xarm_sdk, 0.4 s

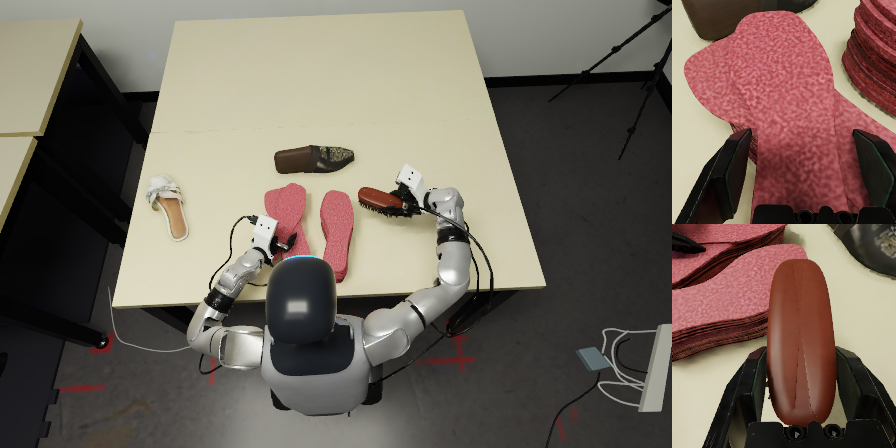R 366 -193 156, 38 72 -58, 88 -47 -1, 43. L 347 90 65, 79 -43 -45, -49 -87 -3, 69. Camera -139 -43 1031, 46 -1 -89, -5 -100 -1
right.set_servo_cartesian([365.9, -193.4, 155.9, -178.9, -54.6, 60.9])
right.set_gripper_position(444)
left.set_servo_cartesian([347.4, 89.9, 64.7, -176.5, -63.4, -32.3])
left.set_gripper_position(713)

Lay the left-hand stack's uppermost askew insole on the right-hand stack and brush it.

right.set_servo_cartesian([366.0, -193.3, 155.8, -179.0, -54.5, 60.9])
right.set_gripper_position(0)
left.set_servo_cartesian([347.7, 94.6, 62.6, -175.9, -62.7, -32.1])
left.set_gripper_position(723)
